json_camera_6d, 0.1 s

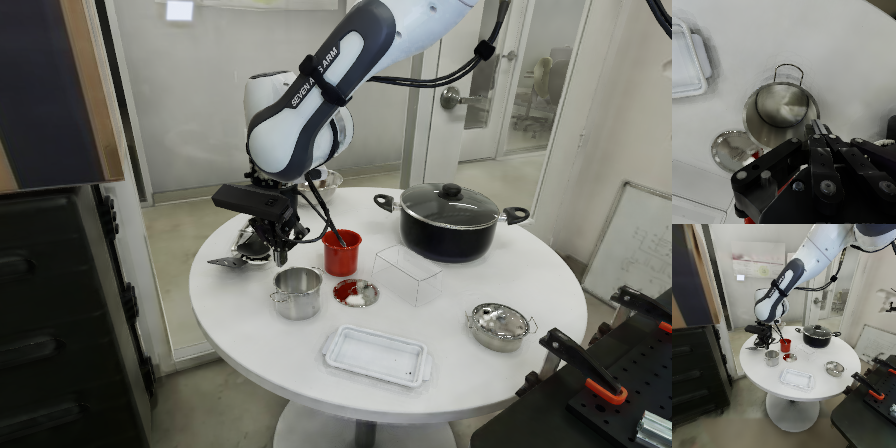R -107 70 778, -1 89 46, -89 -22 40, 0. Camera 519, 2 -89 -45
{"arm": {"position": [-0.107, 0.070, 0.778], "rotation": [-0.455, 0.407, -0.793, -0.891, -0.220, 0.398], "gripper": 0.000}}

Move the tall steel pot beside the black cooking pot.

{"arm": {"position": [-0.114, 0.072, 0.783], "rotation": [-0.458, 0.397, -0.795, -0.889, -0.218, 0.403], "gripper": 0.000}}
